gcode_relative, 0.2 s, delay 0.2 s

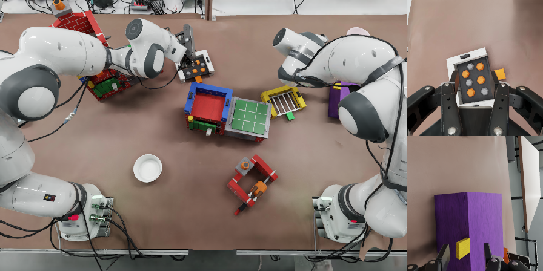R 526 -526 146, -10 -83 -55, -10 -55 83, 48. L 598 80 173, 32 -48 -82, -95 -11 -30, 48. Camera -68 31 1063, 32 0 -95, 1 -100 0

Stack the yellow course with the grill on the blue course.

T1 G91 G1 X-0.5 Y34.1 Z-11.1 A8.2 B-5.7 C-10.3 S47.9
T2 G91 G1 X13.2 Y-1.2 Z-13.5 A1.7 B3.9 C2.6 S48.2
